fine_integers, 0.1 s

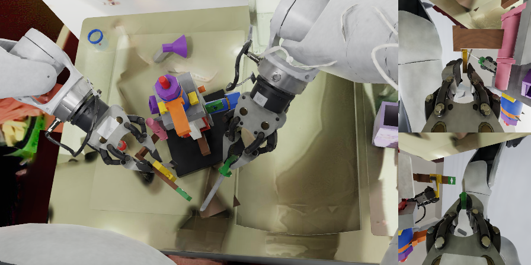R 284 -81 181, -69 50 -52, -51 -85 -14, 10. L 275 48 185, -46 -71 -54, 84 -54 0, 10. Camera 105 -205 847, 31 25 -92, 11 -97 -23
28362,-8124,18056,-23835,5649,12787,1012,27532,4818,18492,21197,11621,-11588,953

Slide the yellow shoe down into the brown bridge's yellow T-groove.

28361,-8124,18053,-23843,5645,12790,0,27617,4865,18428,21228,11567,-11459,2280
